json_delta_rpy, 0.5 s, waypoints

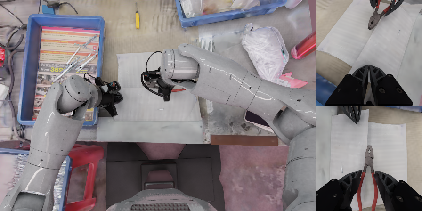R 393 -16 73, 9 21 -97, 100 -2 9, 34. L 355 143 41, 19 -40 -90, -90 -43 0, 0. Camera 147 1 866, 21 0 -98, -2 -100 0

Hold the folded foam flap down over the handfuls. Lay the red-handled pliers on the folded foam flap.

{"right": {"position": {"x": -29.2, "y": 2.9, "z": -0.7}, "rotation": {"roll": 0.0, "pitch": -3.6, "yaw": 0.4}, "grip": 0.00}, "left": {"position": {"x": -0.1, "y": -0.1, "z": 0.1}, "rotation": {"roll": -0.1, "pitch": 0.0, "yaw": 0.0}}}
